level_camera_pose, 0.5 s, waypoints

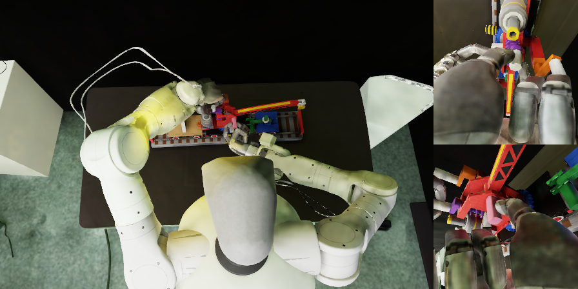R 50 1140 467, -19 16 97, 97 17 16, 13, tips -29 -86 195, -26 -104 195, -15 -76 99, 4 -80 92, 22 -87 79. L -27 1077 503, 0 100 0, 64 0 77, 15, tips -31 92 191, -30 114 191, -12 79 97, 5 80 91, 24 86 80. Camera 1301, -1 95 32, 100 1 0
R513785367481516597597517516013t500500500i500500500m500500500r500500500l500500500 L493769376500600500564500577015t500500500i500500500m500500500r500500500l500500500

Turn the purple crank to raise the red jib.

R513785367481517597597517517002t500501500 L493769374500600500564500577001
